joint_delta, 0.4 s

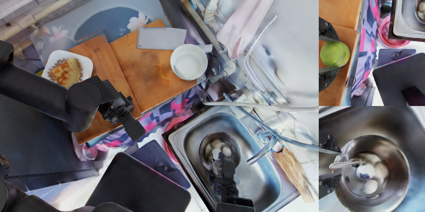R joints 7 -19 19 -80 2 39 17, 295 -232 -236, 30 17 -94, 50 -87 1, 39. L joints -77 66 -111 -141 -7 57 -58, 281 222 59, 0 0 -100, -94 34 0, 49. Camera 215 28 966, 17 10 -98, 52 -86 0

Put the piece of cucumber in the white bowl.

R505498499496498500500501 L498500503501502499498491
